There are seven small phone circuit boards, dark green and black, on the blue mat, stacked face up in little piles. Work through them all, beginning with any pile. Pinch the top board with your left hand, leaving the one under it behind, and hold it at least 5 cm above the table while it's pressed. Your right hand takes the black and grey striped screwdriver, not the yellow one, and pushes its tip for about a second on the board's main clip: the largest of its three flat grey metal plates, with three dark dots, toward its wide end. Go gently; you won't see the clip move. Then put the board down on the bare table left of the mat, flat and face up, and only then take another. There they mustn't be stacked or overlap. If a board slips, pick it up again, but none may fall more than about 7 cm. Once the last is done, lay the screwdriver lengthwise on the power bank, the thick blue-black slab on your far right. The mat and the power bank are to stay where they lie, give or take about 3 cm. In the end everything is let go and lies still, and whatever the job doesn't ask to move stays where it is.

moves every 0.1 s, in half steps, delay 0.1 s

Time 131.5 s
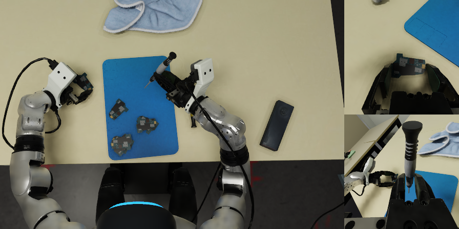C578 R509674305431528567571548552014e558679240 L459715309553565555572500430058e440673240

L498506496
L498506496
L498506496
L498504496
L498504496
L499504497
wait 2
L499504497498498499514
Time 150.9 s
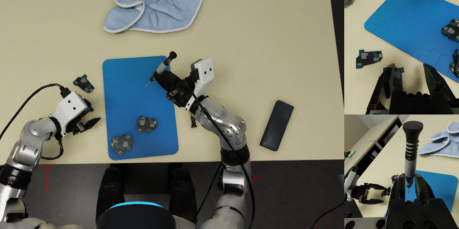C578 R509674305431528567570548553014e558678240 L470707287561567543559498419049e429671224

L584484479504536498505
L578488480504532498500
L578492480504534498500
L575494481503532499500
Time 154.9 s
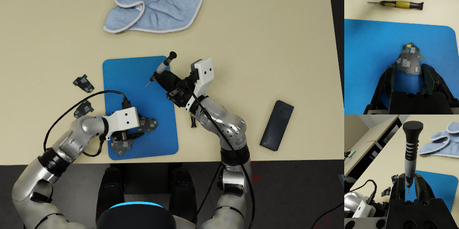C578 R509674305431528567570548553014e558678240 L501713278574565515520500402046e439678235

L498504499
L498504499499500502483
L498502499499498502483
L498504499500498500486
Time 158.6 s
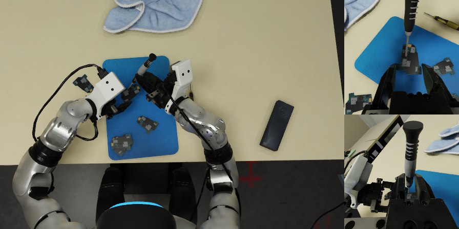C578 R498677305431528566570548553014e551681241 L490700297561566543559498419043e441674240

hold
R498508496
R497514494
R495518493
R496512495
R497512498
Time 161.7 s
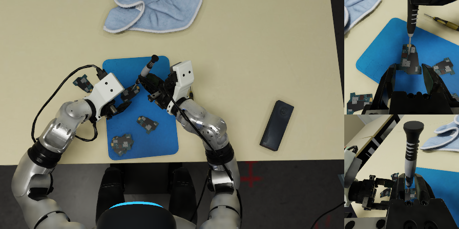C578 R502680306433533567573545551014e553681241 L489699296561565545560499420043e439674238

R559460506506498510490 L446508441497488501490
R547462502507496511490 L452504447497490501490
R538468499506496510490 L452504447500490500490
R530470496505496512490 L448508445498488499490
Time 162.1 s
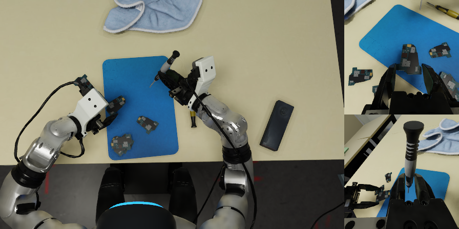C578 R513678307434533567574545550014e560677240 L480700287557566549565499424043e432675227

R524472495506498510490 L447510447500488500490
R514474496506498510490 L448508450501488498490
R503474499506498510490 L447512449501486498490
R496472500508496509490 L447512451501486498490
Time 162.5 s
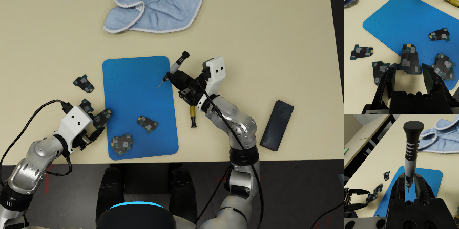C578 R518678307434533567574546550014e562676239 L470703278554566552571498429043e428674214

R496474500507496508490 L450514455503488499490
R496474500507498508490 L452520459502490501490
R497474501507498508490 L454526464502490504490
R496476500507498508490 L466522471501492503490
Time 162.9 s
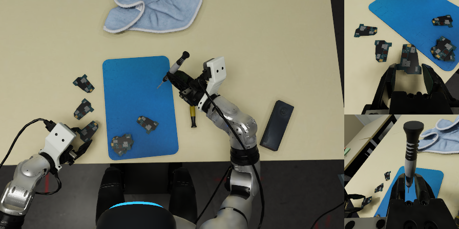C578 R518677307433532567573547550014e563676239 L462706270551565557576498435043e426672201

R494484499504498505490 L475528479
R496488500 L481534480
R497496501 L483538481494498503490
R498498499 L487540479492498502490
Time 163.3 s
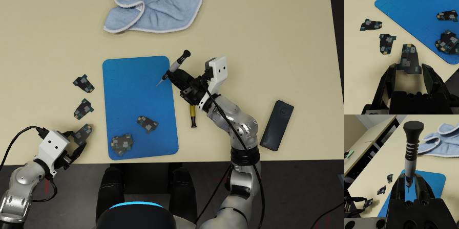C578 R517675307432529567571548552014e563676239 L458707268549563560578500437043e428673196

L489536480492498502490
L493532480490500501490
L495532481490500501490
L497534482490500501490
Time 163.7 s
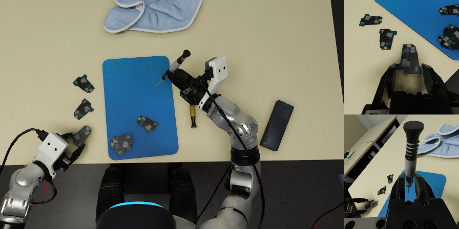C578 R517674307432528567571548552014e563676239 L457710267548563561578501437043e428673195

L496532484493498500490
L497530485493498500490
L497526485492500502490
L498524483490500501490
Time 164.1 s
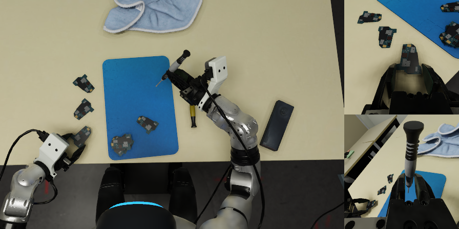C578 R517674307432529567571548552014e563676239 L457712267549563561578501437043e429674195

L498520483490500501490
L498520483490500501490
L498518483490500501490
L497518482490500501490
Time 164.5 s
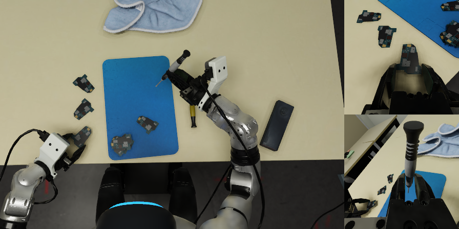C578 R517674307432529567571548552014e563676239 L457713267549563560578501437043e429674195

L496516486493498500490
L498510492
L498506496
L499504497
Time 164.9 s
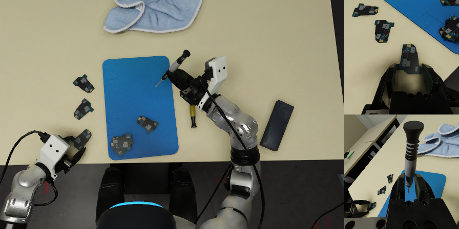C578 R517674307432529567571548552014e563676239 L457714265549565559578499437043e429674194

hold
hold
hold
L501500498500500500514
L501500498500500500513
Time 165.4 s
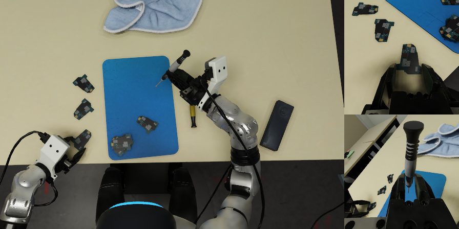C578 R517674307432529567571548552014e563676239 L457715265548565559578499437044e429674194

L500500500500500500510
hold
hold
hold
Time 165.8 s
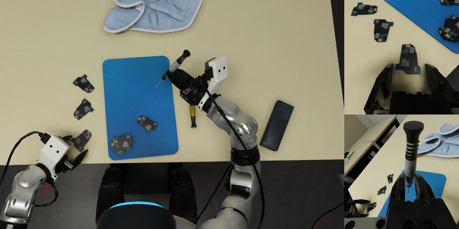C578 R517674307432529567571548552014e563676239 L457715265549565558578498437055e429674194

hold
L497498501
L498494499
L500486500
L502478501
L524460507
L545448514501498498500
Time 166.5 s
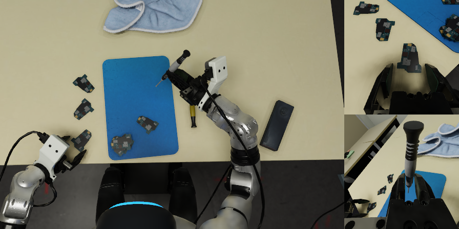C578 R517674307432529567571548552014e563676239 L456714265547566558578499438055e429674194

L568454518501496498505
L580468518499494497505
L578484513
L582494510494496499506
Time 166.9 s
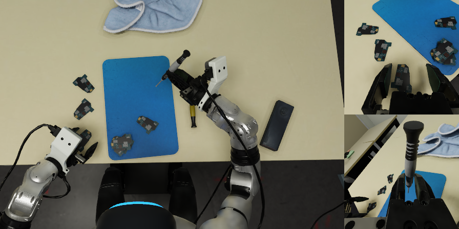C578 R517674307432529567571548552014e563676239 L466705270545564562581501441059e429677201

L583500508494496499506
L582504506494498499500
L580510505493498500506e545534567
L582508510495498501506e551528568
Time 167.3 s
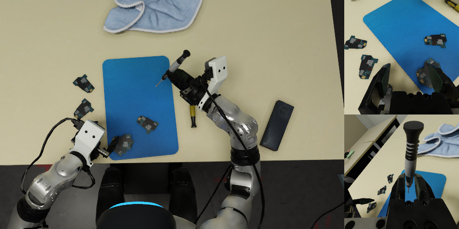C578 R517674307432529567571548552014e563676239 L479704274542564564583500445066e436686214

L581510507493498500500
L583514508494498499500
L575516511e550514542
L567512511499498502500e539504536
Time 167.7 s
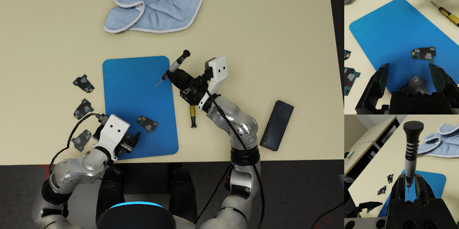C578 R517674307432529567571548552014e563676239 L491704277540565565585500447070e445690223

L552508509
L548510505
L536512505
L532510509
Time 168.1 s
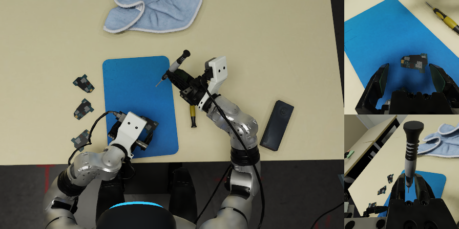C578 R517674307432529567571548552014e563676239 L500708279538567564586501449070e451692228

L528504507
L527502506502500497500
L525498505
L519500506
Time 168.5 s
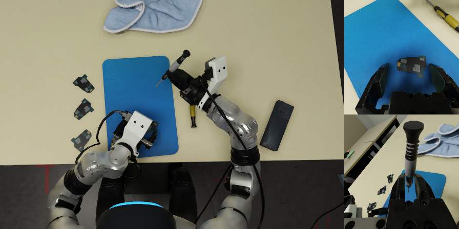C578 R517674307432529567571548552014e563676239 L503710280537567564586501449070e453692228

L514504503
L512504503
L511500502
L511494502
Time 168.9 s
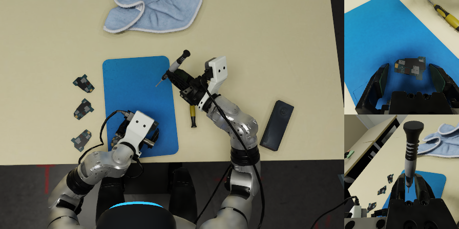C578 R517674307432529567571548552014e563676239 L504712280537567564587501450070e454692228

L510492499
L510492499
L510490499
L509492501
L506492501
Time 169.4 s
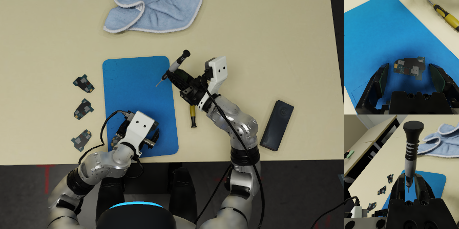C578 R517674307432529567571548552014e563676239 L504712280537567564586501450070e454692228

L504494500
hold
hold
hold
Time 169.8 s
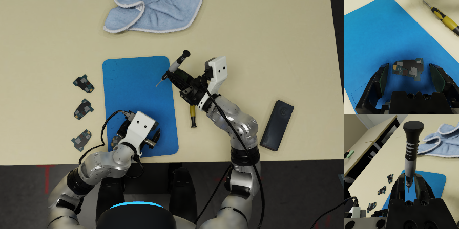C578 R517674307432529567571548552014e563676239 L505712280538566565586500449070e454692228

hold
L499506502
L499510502500498500500
L499514502
L497518501
L498518499499498502494
L497516501499498502494
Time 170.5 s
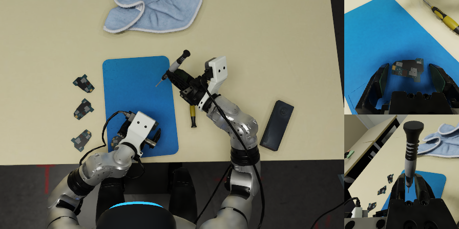C578 R517674307432529567571548552014e563676239 L505713280538565565586500449069e453693228

L497512501499500502492
L498508499499500502495
L497506498
L496506500
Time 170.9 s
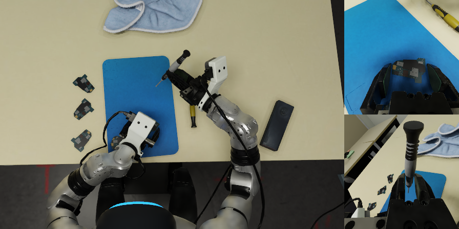C578 R517674307432529567571548552014e563676239 L506714280538565565586500449061e453693227

L497506498
L496506500
L496504500499500502483
L498504499499500502483
L496504500499498502486
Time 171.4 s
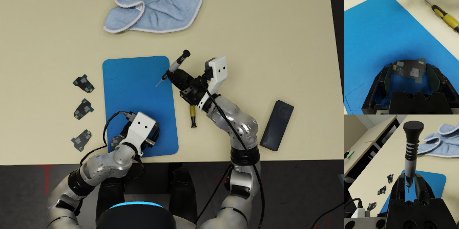C578 R517674307432529567571548552014e563676239 L506714280539565565586500449059e453693227

L496504500499498502486
L496504500499498502486
L497504501
L497502501
L492484507500502500490
L486466513
L471452530500518500490
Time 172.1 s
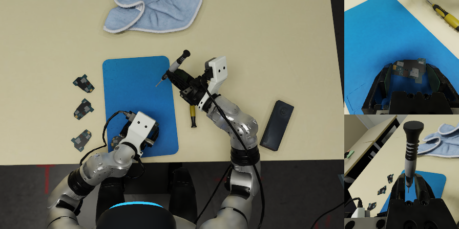C578 R517674307432529567571548552014e563676239 L504714281537566565586502450059e452692228

L473442540500534496490
L477458533499530495490
R475498495 L481466533496532491490
R450496487 L476466542499536490490
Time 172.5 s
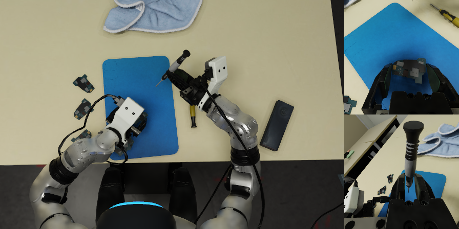C578 R517674307432529567571548552014e562676239 L498707287545568558578502437059e445684235

R451496486 L471466546505528496490
R451502481 L483470534501526494490
R455508481 L491470527501524494490
R447510479 L482468531505520496490
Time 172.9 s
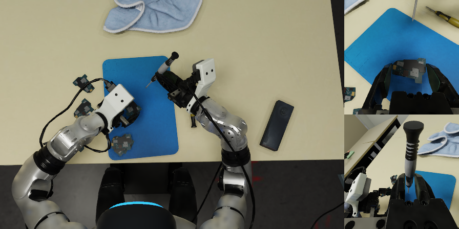C578 R509674305432528568571548552014e558679240 L493704292555568548567499426059e440675238

R457510482 L488470525505518496490
R469510487 L493472521505514496490
R476512489 L497476517505508496490
R481514489 L503480511505504496490
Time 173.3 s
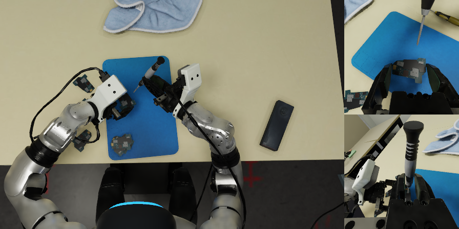C578 R502674302431528567571548552014e554681240 L490702296559568543560498420059e438670240

R483514490 L502480508505502496490
R484514491 L504478509506502494490
R484514491 L504478509507502495490
R484514491 L504476509507502495490
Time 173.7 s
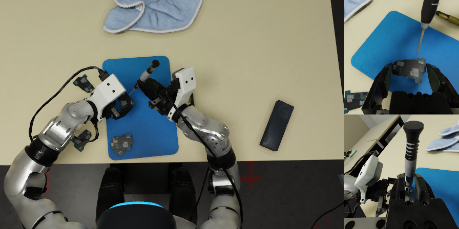C578 R499676300431528567570548552014e553682239 L490702296560568542559498420059e438670240

R486512492 L502480508506500497490
R491510495 L504486505
R495508497 L503492502
R498506496 L503496499
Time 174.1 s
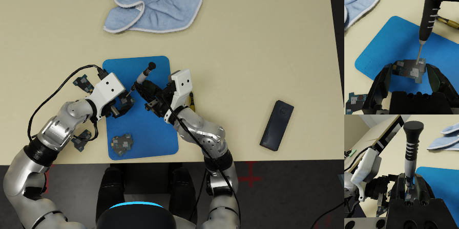C578 R498676300431528567571548552014e552683238 L490700297561566544559499419059e438670240

R498506496
R498506496
R498504499
hold
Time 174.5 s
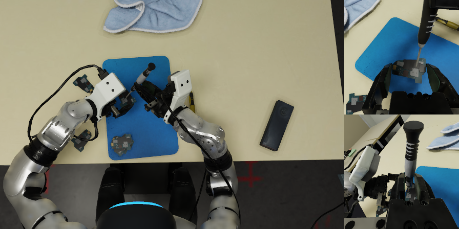C578 R497677299431528567571548552014e552684238 L490700297561566544559499419059e438670240

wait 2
R497508498
R496514495
R494516494
R494510494
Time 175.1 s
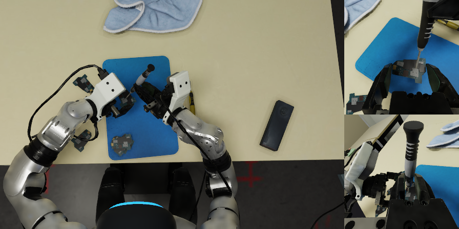C578 R497679299432529567571548552014e551684237 L490700297561566544559499419059e438670240

R495508497
R497510498
R498510499
R500512500
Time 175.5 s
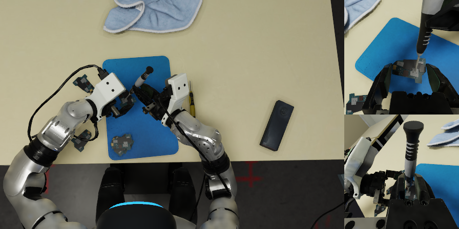C578 R496680298432528567571547552014e551685236 L490700297561566544559499419059e438670240

R500508500
R500508500
R502508501
R502506501
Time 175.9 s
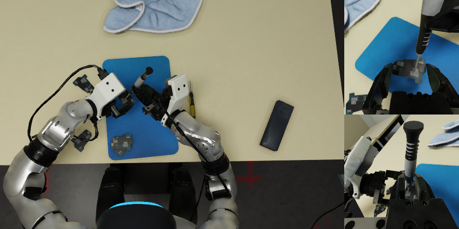C578 R496681298431528567570547553014e551685236 L490700297561566544559499419059e438670240

R503506499
R503506499
R503506499
R503506499
R503506499
R502504501
R502504501
R502504501
hold
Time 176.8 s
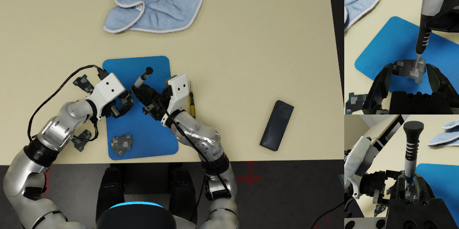C578 R496681298431528567570548553014e551685236 L490700297561566544559499419059e438670240

hold
R505482503
R510460506
R536454518 L479500509500494500490
R551452527503498506490 L455502514497488501490
R545464526503498506490 L454504513497488501490
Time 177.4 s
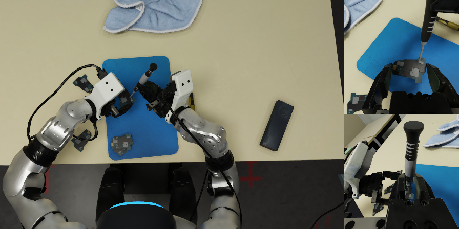C578 R501678300433532567573546551014e553683238 L489699298560565546560500420059e437670239

R532470521505498507490 L443508511497484501490
R525474517505496507490 L432510514498480499490
R531476518505498507490 L417510519498474499490
R520476514506500506490 L419510520498474499490
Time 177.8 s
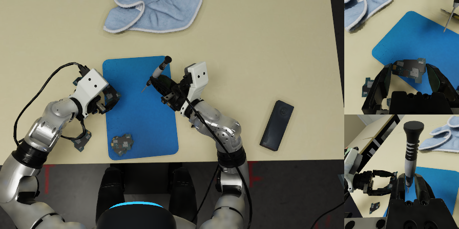C578 R508677304432532566572547551014e558680239 L478700300555566551568500427059e434668237

R505478507506500506490 L417510519498474499490
R497478505506498506490 L415512520498474499490
R495478504506498506490 L412516521498474499490
R497478505507500504490 L412520521497474501490
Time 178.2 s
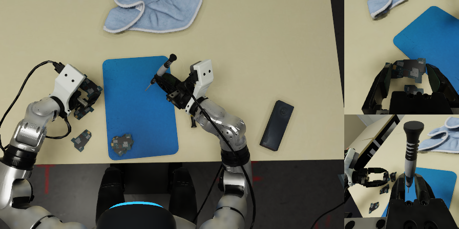C578 R510677304432531566571548551014e559679239 L465701304548565559578499438059e432668234

R498478503507500504490 L408524519497472501490
R496482502505500503490 L408532519498472503490
R496486502 L413534515498474503490
R497492501 L424534512498478503490
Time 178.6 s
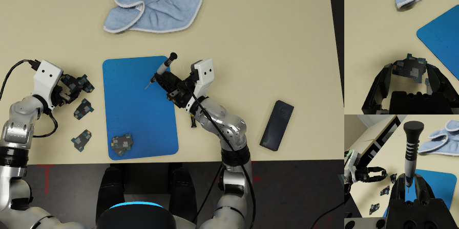C578 R510675305432529567571547552014e559678240 L451704308539565566587499450059e432668233

L440532507496482502490
L456536505496488502490
L467536502496494502490
L477534500
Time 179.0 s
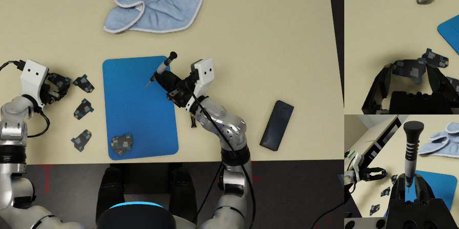C578 R510674305432529567571547552014e559678240 L442708310532565569591498459059e433669234

L480530498
L483528497
L485524494
L490524494
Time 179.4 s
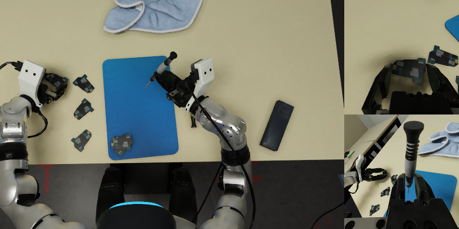C578 R510674305432529567571547552014e559678240 L440711311532564570591498459059e434670235

L492526493
L495526493
L495522493
L497516494
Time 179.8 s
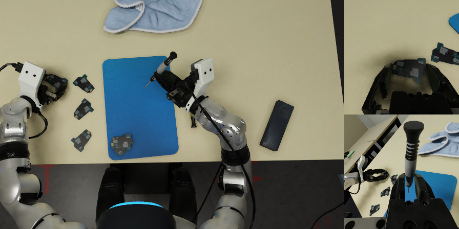C578 R510674305432529567571547552014e559678240 L439714311532564570591499460059e435671236

L498516492
L498514492
L498512492
L498512492
L497512494
L497512494
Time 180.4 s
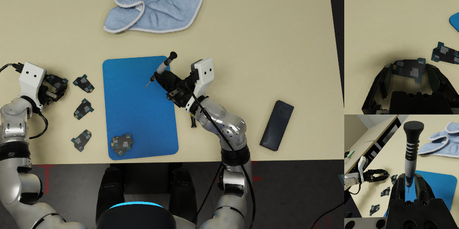C578 R510674305432529567571547552014e559678240 L439714311532564570591499459059e435671236

L496510495
L498506496
L498506496
L498506496
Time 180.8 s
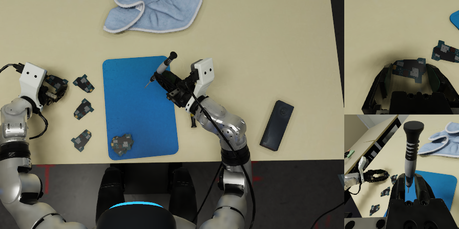C578 R510674305432529567571547552014e559678240 L439715311532565569591499459059e436671236

L499504497
L499504497
L499504497
L499504497
L499504497
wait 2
L499502497500500500514
L501502498500500500513
L500502500500500500510
hold
